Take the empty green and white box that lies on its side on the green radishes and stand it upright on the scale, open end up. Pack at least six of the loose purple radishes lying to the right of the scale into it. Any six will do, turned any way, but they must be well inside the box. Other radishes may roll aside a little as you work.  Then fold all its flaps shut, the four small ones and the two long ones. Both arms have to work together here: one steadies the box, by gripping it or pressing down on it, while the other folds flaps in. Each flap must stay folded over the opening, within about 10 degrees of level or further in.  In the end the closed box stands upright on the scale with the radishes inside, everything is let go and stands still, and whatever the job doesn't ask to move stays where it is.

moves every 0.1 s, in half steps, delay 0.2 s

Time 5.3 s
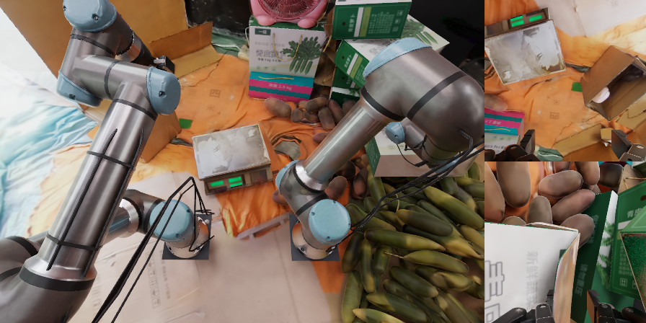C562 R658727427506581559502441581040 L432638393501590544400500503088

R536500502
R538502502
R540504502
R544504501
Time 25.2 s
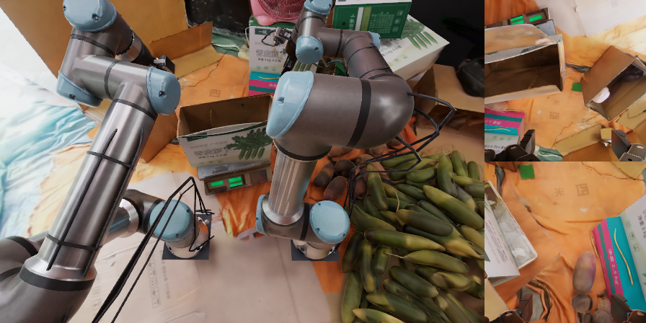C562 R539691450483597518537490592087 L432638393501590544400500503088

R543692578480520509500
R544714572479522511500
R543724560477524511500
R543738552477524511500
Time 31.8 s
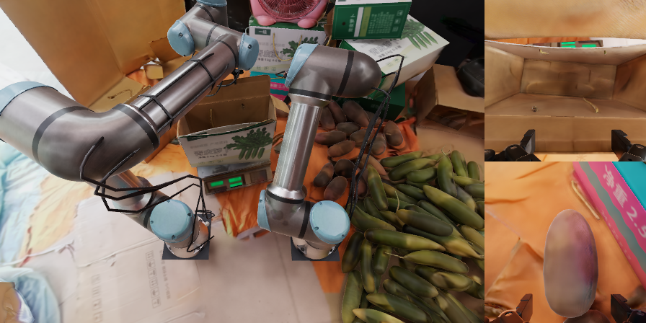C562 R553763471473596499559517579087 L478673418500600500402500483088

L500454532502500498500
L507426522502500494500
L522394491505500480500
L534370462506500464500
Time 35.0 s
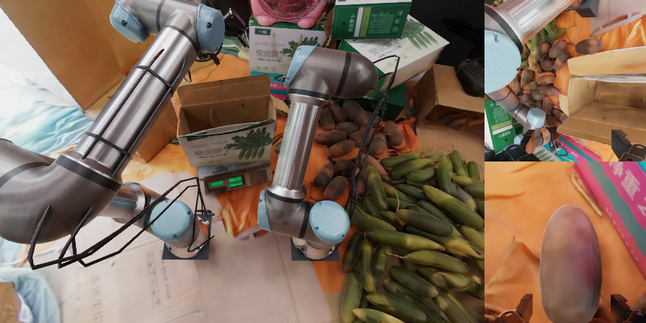C562 R552770471473596499559517579087 L491629403549587509415550485088

R488540501
R488540501
R492530500
R494522500
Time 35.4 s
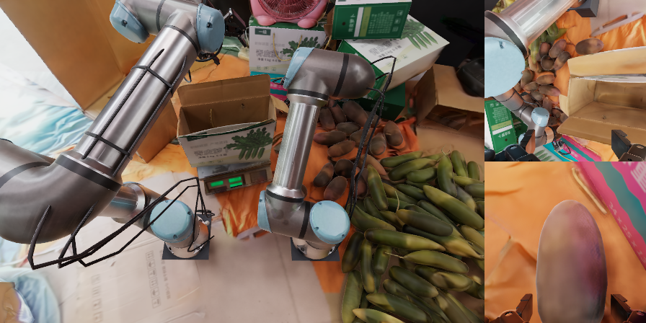C562 R551775471473596499559517579087 L491629403549587509415550485088

R496512500
R498506500
hold
hold
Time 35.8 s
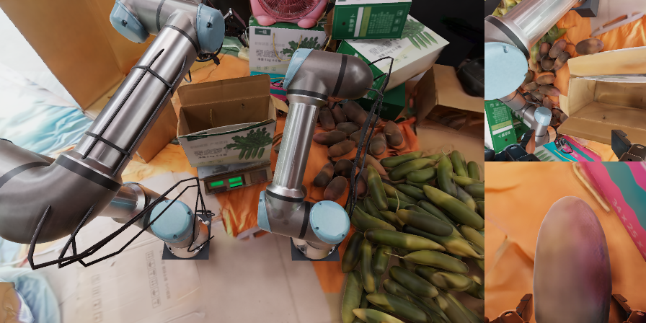C562 R550778471473596499559517579087 L491629403549587509415550485088

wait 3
R500498502500498500460
R502494502500498500460
R502492502500498500460
R504490500
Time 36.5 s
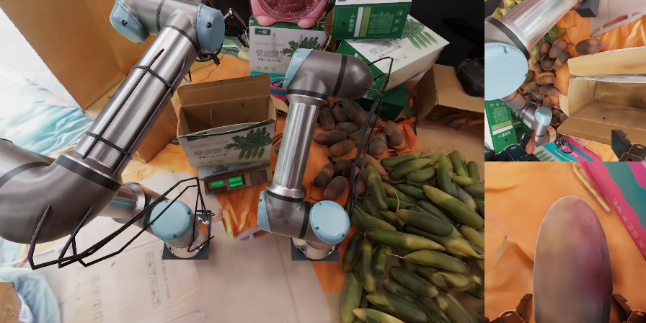C562 R550778471473596499559517579087 L491629403549587509415550485088

R504460500500500500460
R504430500500500500460
R521394489500500500460
R541368476
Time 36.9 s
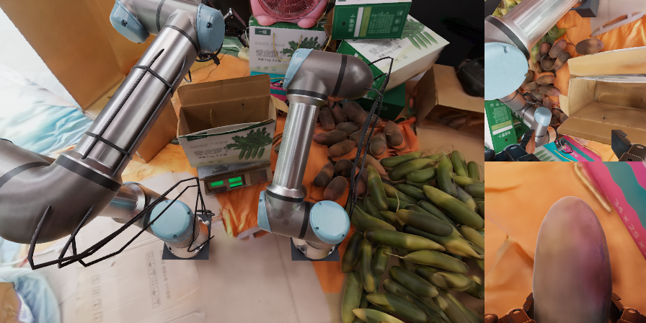C562 R550777470473596498559518579078 L491629403549587509415550485088

R567360454
R589358437
R577392444
R574394430505492510490
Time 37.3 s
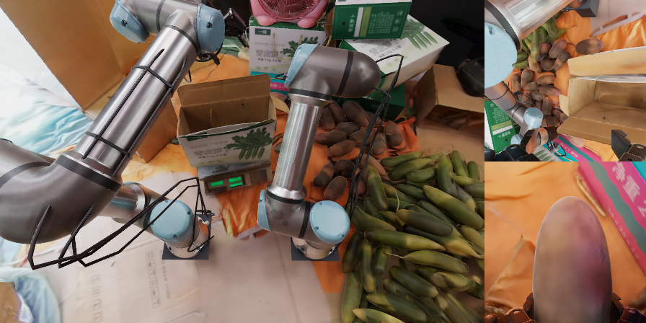C562 R554763468472596498559518579078 L491629403549587509415550485088

R567394416507486518490
R553392405510478531490
R540390398512472539490
R524396396515468547490
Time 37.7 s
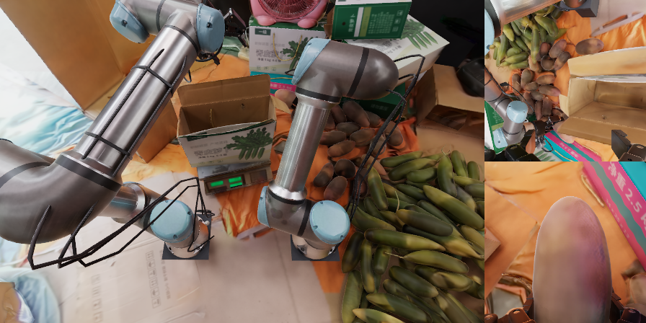C562 R563750460469595498556519581078 L491629403549587509415550485088

R512402399515466551490
R504406400515466553490
R498408402517464553490
R496410402517464553490
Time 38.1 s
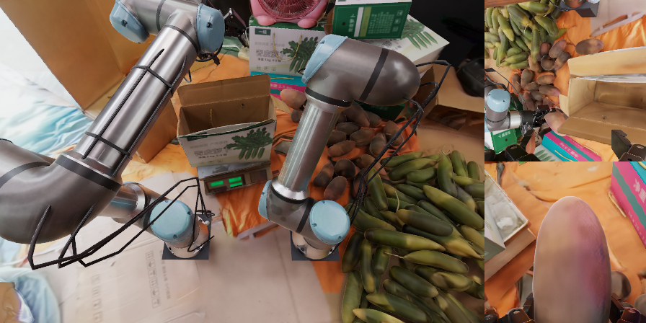C562 R567738447453588498541524588078 L491629403549587509415550485088

R496410402517464553490
R492408402517464555490
R490406402515464555490
R478396403517464555490
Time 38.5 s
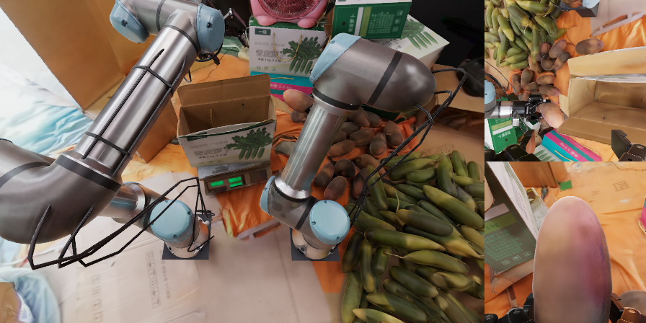C562 R566728435435576494521525594078 L491629403549587509415550485088

R468388404517464555490
R445376409515466551490
R423366414515470549490
R400364430512474539490
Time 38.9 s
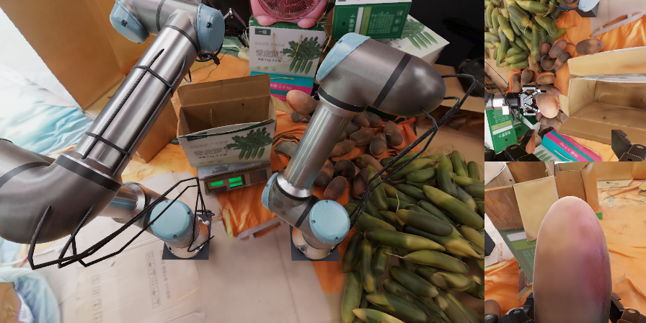C562 R564716423421559487500522598078 L491629403549587509415550485088

R417394451508482528490
R402396462507486522490
R390398468505490516490
R374390471505490516490
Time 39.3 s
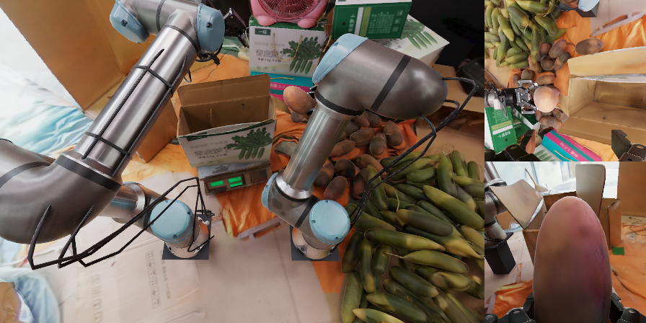C562 R554701415413546480486516598078 L491629403549587509415550485088

R360382472505490516490
R391408478503492512490
R387406478503492512490
R382404477503492512490
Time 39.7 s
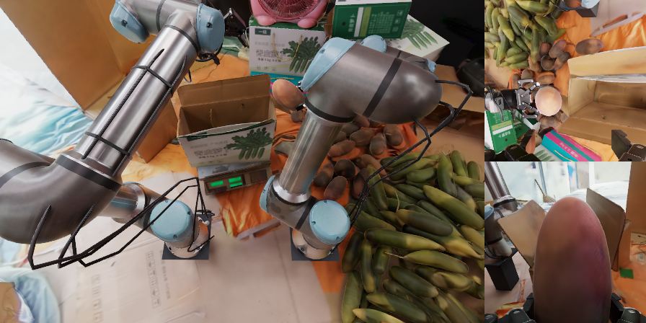C562 R540689412411540477481513597078 L491629403549587509415550485088

R370392475505492512490
R360384474505492512490
R391408478505494510490
R389406478505492510490
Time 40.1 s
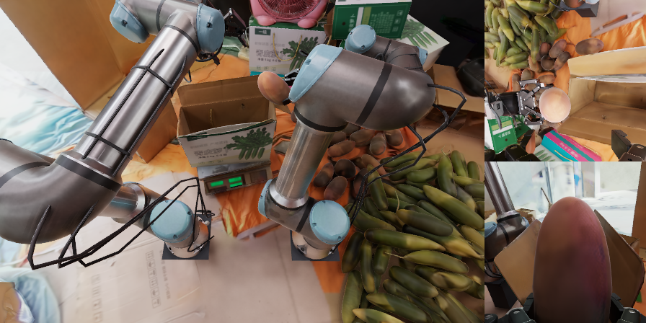C562 R526678409410536475477511597078 L491629403549587509415550485088

R399414480503494510490
R401414482503494510490
R423434486502496508490
R449454489502496506490
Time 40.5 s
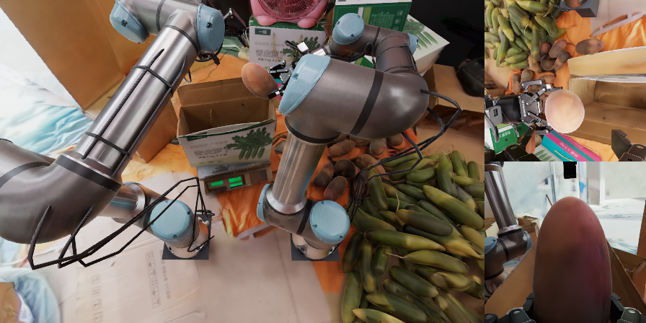C562 R512666407410533472474508596078 L491629403549587509415550485088

R472474494
R486486497
R492492498
R496494498
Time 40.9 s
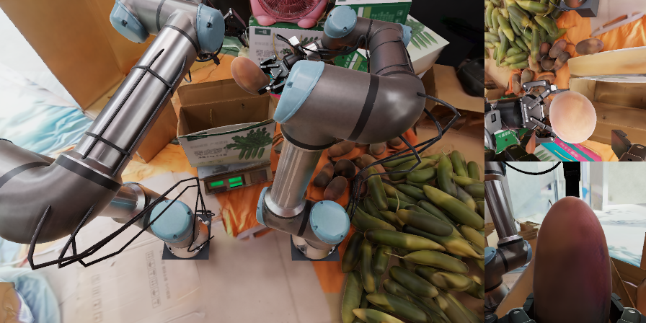C562 R505660405409530471472507596078 L491629403549587509415550485088

R498496498
hold
hold
hold
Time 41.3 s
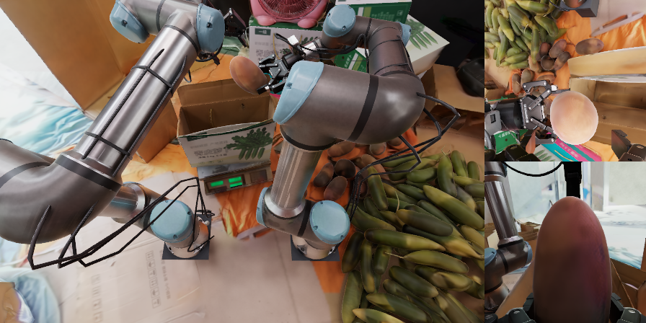C562 R504660405409530471471507596078 L491629403549587509415550485088

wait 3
L504510502
L508520502
L514528503
L516534503
L518538503
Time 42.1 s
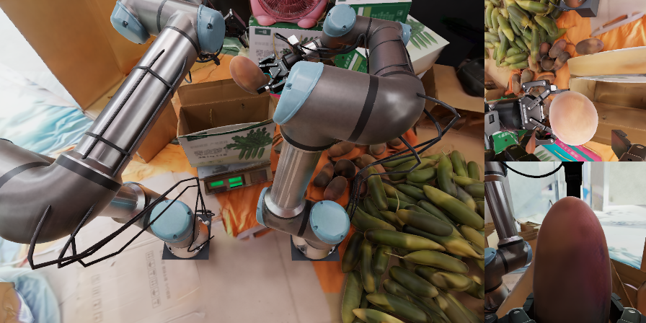C562 R504659405409530471472506596078 L491630403549587509415550485088

L520540503
L520540503
L520540503
L520540503500502500500
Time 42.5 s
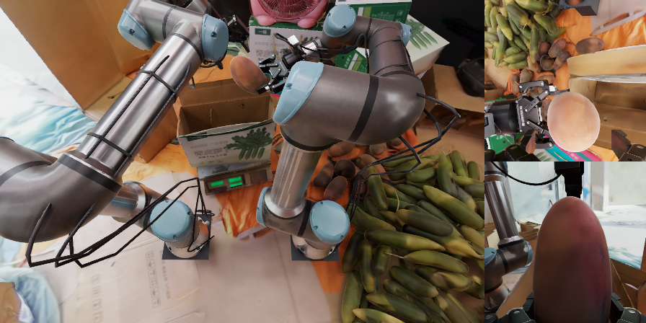C562 R504660405409530471472506596078 L493634403549587509415550485088

L520540505
L520540505
L520540505
L514530503498500500460
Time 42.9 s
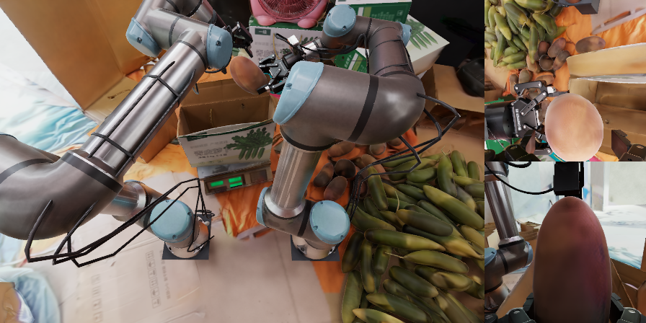C562 R504660405409530471472506596078 L495639404549587509415550486088

L510522501498500500460
L506512502498500500460
L502506500
L502502500500500500460
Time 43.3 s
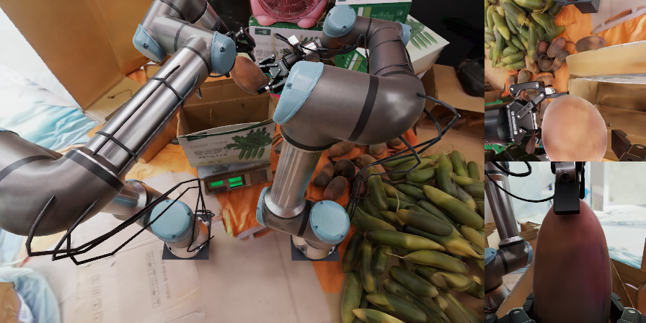C562 R504660405409530471472506596078 L497643404549587509415550486082

L502502500500500498460
R500498500500500500514 L502500500500500498460
R502498500500500500509 L500500500500500498460
R512492503500500500509 L500492500
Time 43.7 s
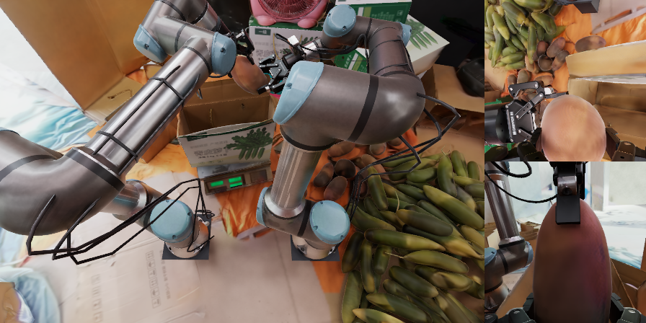C562 R504660405409530471472506596078 L497643404549587509415550486073

R520486507500500500509 L500486500
R531482510500500500508 L500480500
R529486510 L502478502
R545474515 L502466502
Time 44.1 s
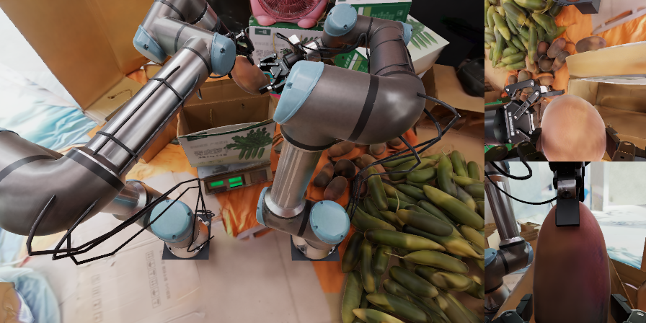C562 R505659405409530471472507596087 L497643404549587508415550486073

R559462519 L502456502
R565456522 L502450502
R569454522 L502448502
R559460519 L502454502
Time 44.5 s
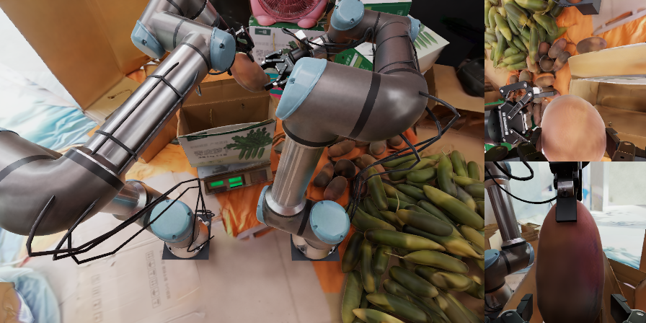C562 R510656407409530471472507596087 L497640404550587508415550486073

R549466515 L502460502
R533478510 L500470500
R520486507 L500480500
R512492503 L500486500
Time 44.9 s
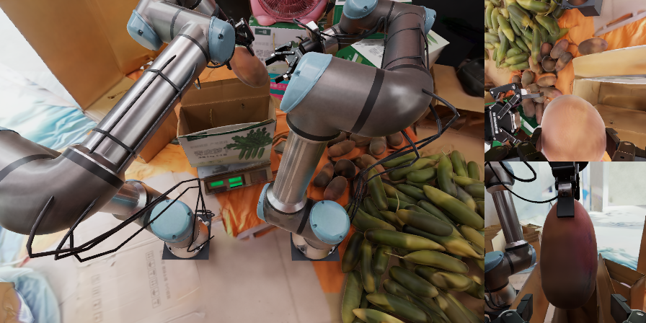C562 R517651409409530471472507596087 L497635404550586508415550486073

R506496502 L502490502
R504498502 L502492502
L502494502
L502496502
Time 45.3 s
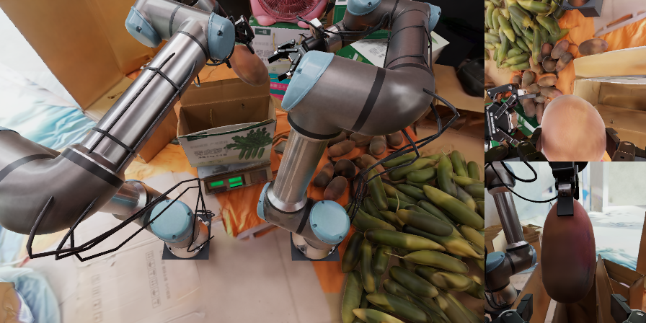C562 R519650410409530471472507596087 L497633404549587508415550486073

hold
hold
hold
hold
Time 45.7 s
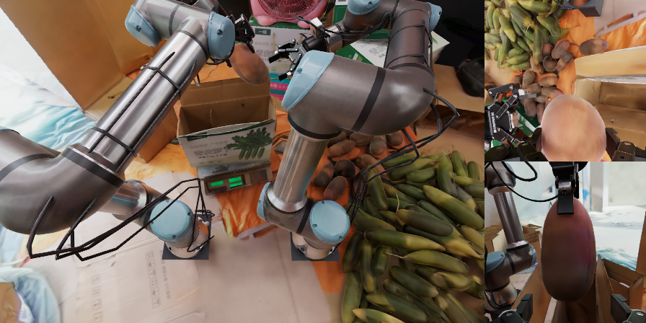C562 R519650410409530471472507596087 L497633404550586508415551486073

R502508494500500496500
R509530479501494490500
R520564457501490482500
R534602432502482470500
R551640411502478458500
R568672394503474448500
R584694385502474438500
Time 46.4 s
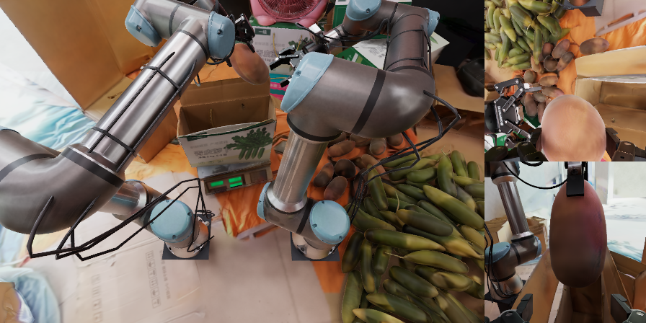C562 R521656406413536467468508594087 L498632404550586509415551486073

R595704382504476430500
R604704386504480426500
R606690396504484426500
R601668408504490432500
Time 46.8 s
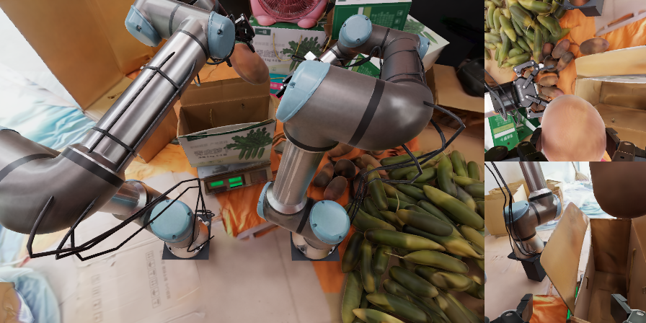C562 R530678393428556459461516591087 L498632404550586509415551486073

R590636425505494442500
R569600444503496456500
R546564463502498470500
R527536478501498482500
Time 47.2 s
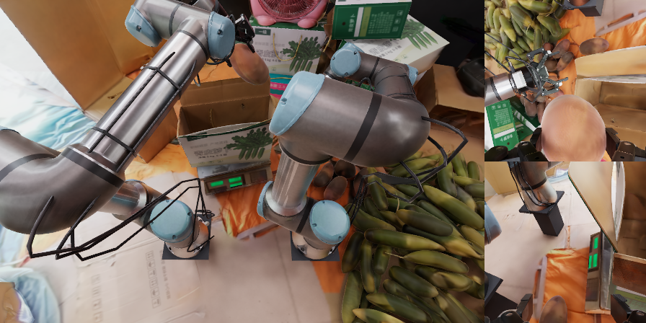C562 R543699381449575457462525589087 L498633404550586508415551486073

R513518489501500490500
R506508494
R502504496
hold
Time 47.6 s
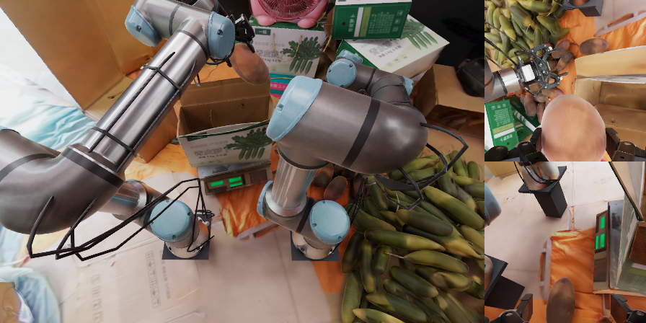C562 R547705378457579457463528589087 L498633404550586508415551486073

hold
R500508500
R506526500500500498500
R514556499500500494500
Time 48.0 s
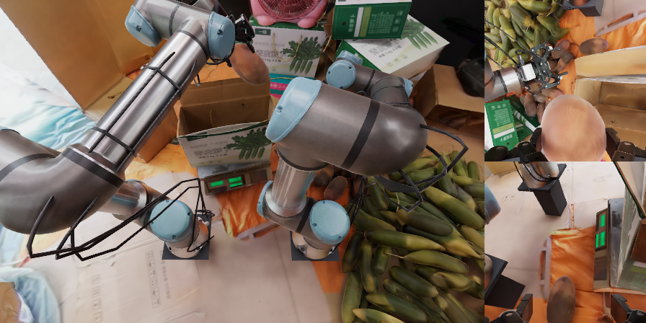C562 R547706378458580458464528589087 L498633404550586508415551486073

R522592497501500488500
R530626492501500484500
R535656486503500480500
R539674476503500476500
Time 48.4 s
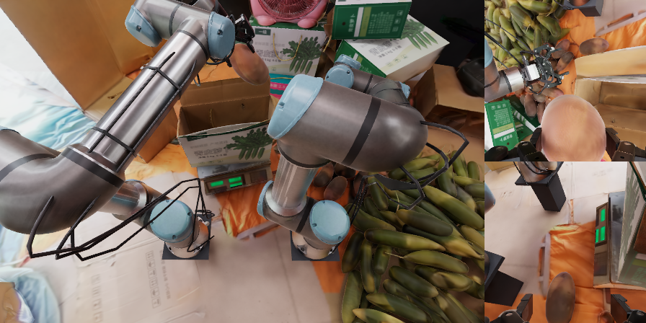C562 R549711377460581458465529589087 L498633404550586508415551486073

R538686464503500474500
R535686450504500470500
R531680438504502470500
R526666430504502470500
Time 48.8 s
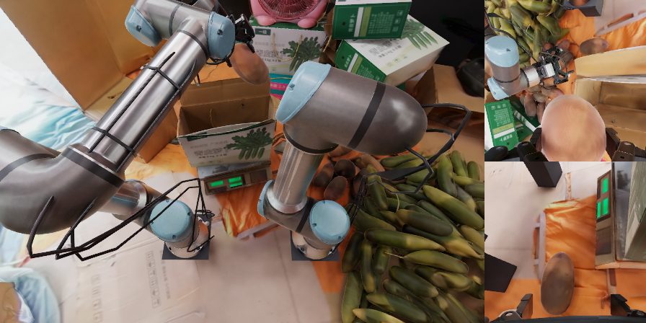C562 R553731375468585459468531589087 L498633404550586508415551486073

R522646425504502472500
R516624425505504474500
R512600429503502476500
R509576439503502480500
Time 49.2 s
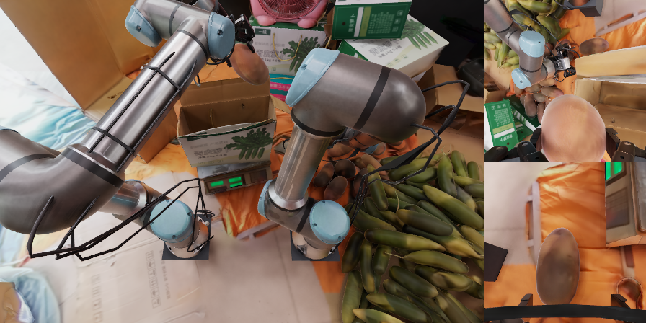C562 R557752367479590461472533590087 L498633404550586508415551486073

R505552454501502486500
R502532470502502492500
R501518482
R500510492
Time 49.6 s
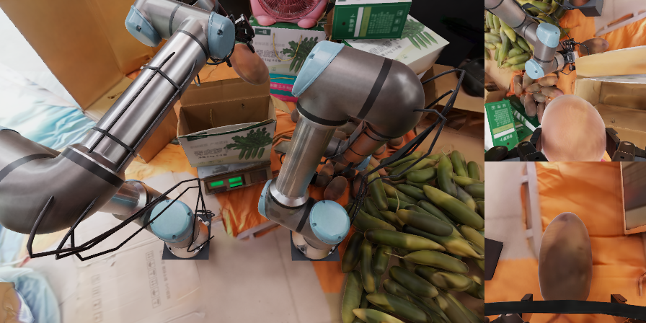C562 R558762360487592462476534591087 L498633404550586508415551486073

R500506496
hold
hold
hold
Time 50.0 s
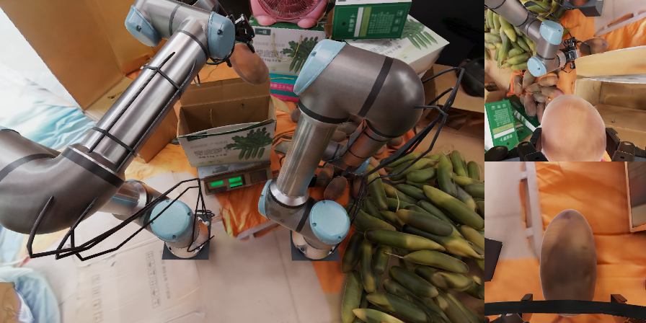C562 R558764358488592463477534591087 L498633404550586508415551486073

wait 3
L500524506498500506490
L501592518491498521490
L498688528484496543490
L490790531478494567490
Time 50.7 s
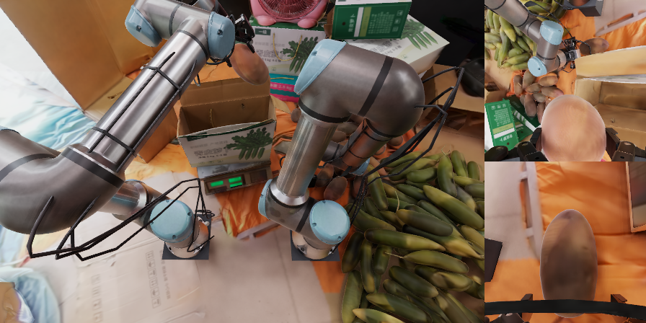C562 R558764358487592463477534591087 L498633404549587508415550486073

L487754525481496559490
L471800512482498573490
L474722503487500555490
L455754493488502569490
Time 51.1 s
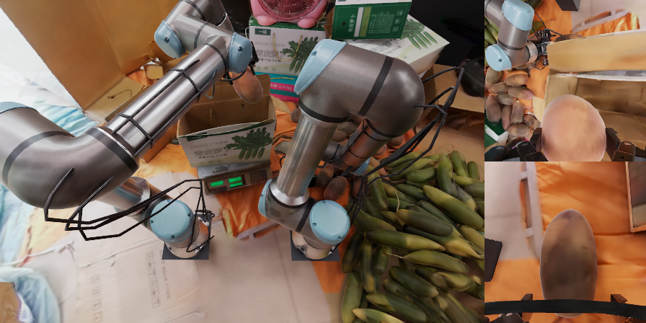C562 R558764358487592463477534591087 L497660408530595502406530481073

L439764481490504575490
L445712481494504562490
L438696475495506560490
L447650479499508548490
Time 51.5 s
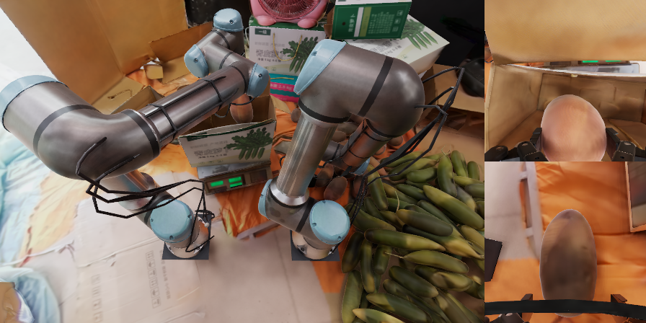C562 R558764358487592463477534591087 L493690408503600497402502481073

L459604482500506534490
L473566490499504522490
L484536493501502512490
L490518497500502506490
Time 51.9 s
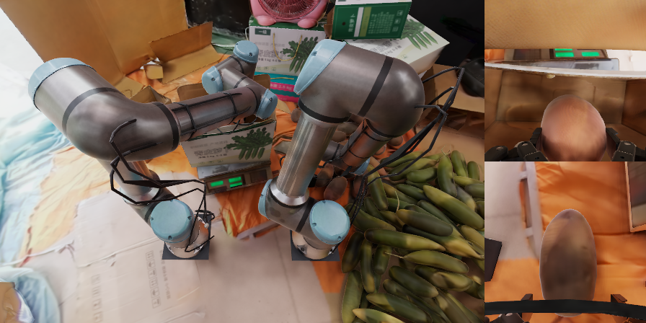C562 R558764358487592463477534591087 L487709406482598496403482483073

L494510496
L496506498
L498504498
hold
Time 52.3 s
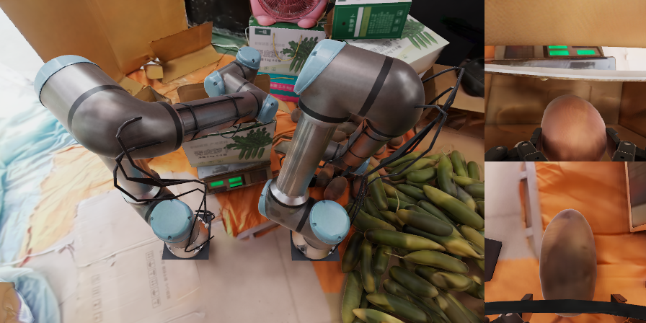C562 R558764358487592463477534591087 L485712405479598497404479484073

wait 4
R498510496 L500508500
R498518492 L500518500
R497528488500502500500 L500526500
R497532484 L500534500
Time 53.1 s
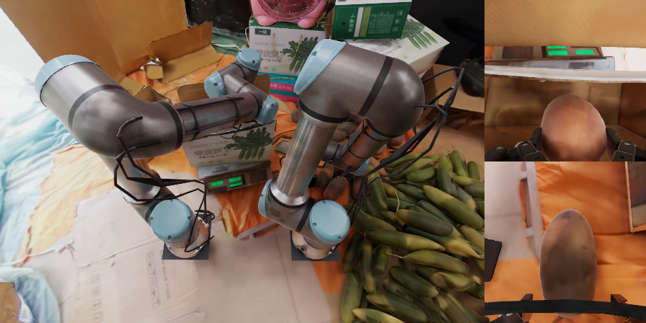C562 R558764358487592463477534591087 L485713405478598497404478484073

R497536482 L500536500
R497538482 L500538500
R495538482 L500538500
R495540484 L500540500
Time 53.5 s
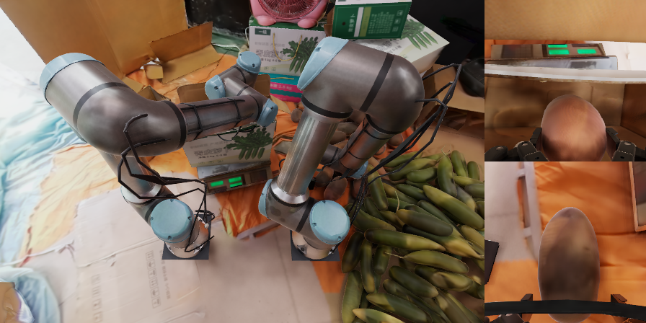C562 R557768356487592463478534591087 L485716405478598497404478484073

R495540484 L500540500
R495540484 L500540500
R495538484 L500540500
R497538484 L500540500
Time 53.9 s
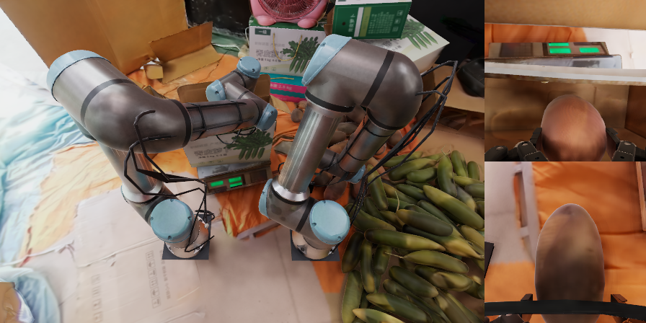C562 R557772355487592463478534592087 L485721405478598497404478484073

R497530486 L500530500
R499520490 L500520500
R500512494 L500512500
R500506498 L500506500
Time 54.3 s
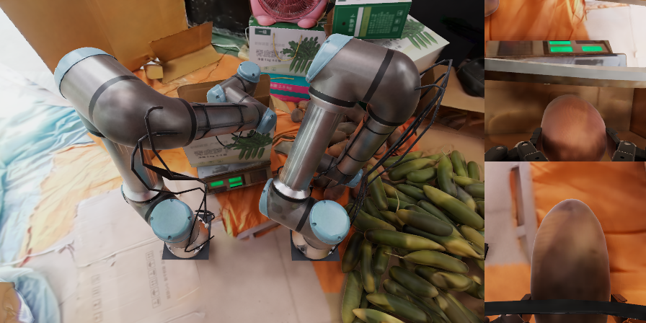C562 R556777353487592463478534592087 L485725405478598497404478484073

hold
hold
hold
hold
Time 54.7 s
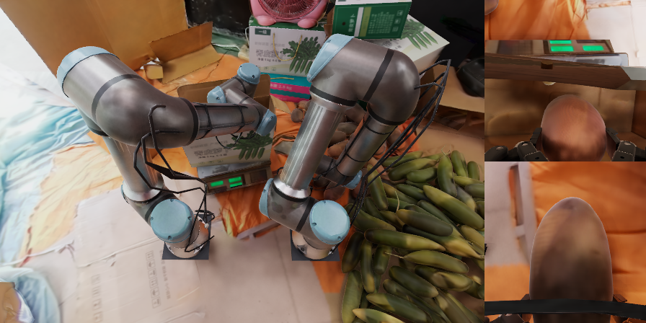C562 R556778352487592463478534592087 L485727405478598497404478484073

hold
R502496502500500500460 L500496500500498500515
R502494502500500500460 L500496500500498500515
R502492504500500500460 L500494500500500500515
R502490506 L500494502500500500515
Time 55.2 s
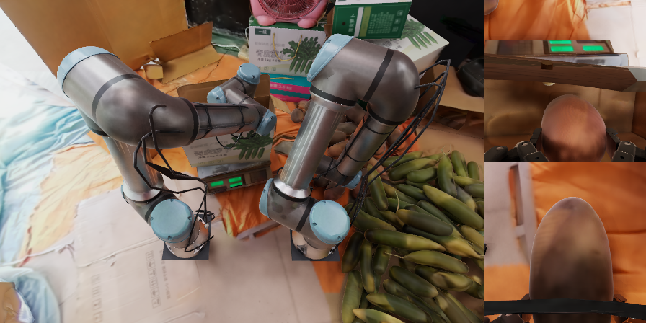C562 R556778352487592463478534591087 L485727405478598497404478484073

R502458502500502500460 L502476502500500500515
R502430500500502500460 L500462502
R502388506500502502460 L500434502
R501356510500502504490 L500414502
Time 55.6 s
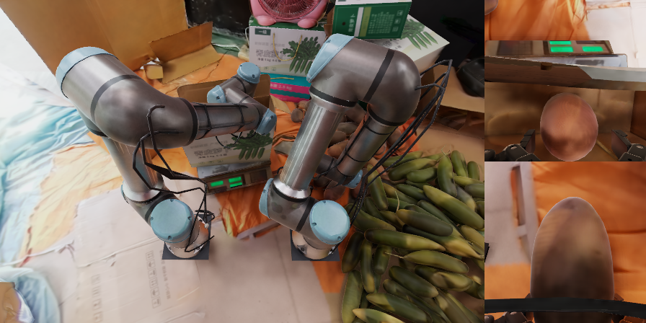C562 R557776352487592463478534591082 L485725405478598496404478484087

R498340532499504518490 L500398500
R497332556500504528490 L500388500
R495334582500506542490 L500384500
R496374570500506536490 L500410500
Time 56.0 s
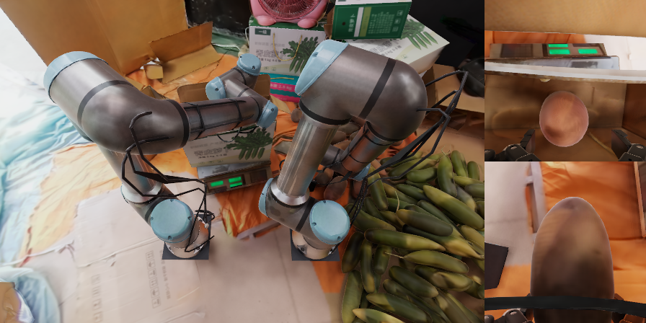C562 R557761354484591462478534592082 L485716405478598496404478484087

R495376582500506542490 L502410500
R495376592501508546490 L502408500500500496500
R496366606499508554490 L502398500502500494500
R497356616499510558490 L504388500501500490500
